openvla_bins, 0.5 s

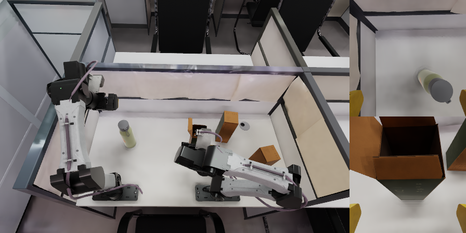R 100 125 797, 2 -24 97, 99 10 1, 94. L -294 -52 754, 1 7 100, 100 1 -1, 94. Camera 931, 3 -54 -84

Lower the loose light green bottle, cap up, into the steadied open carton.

127 121 157 141 130 131 255 128 128 128 128 128 128 255
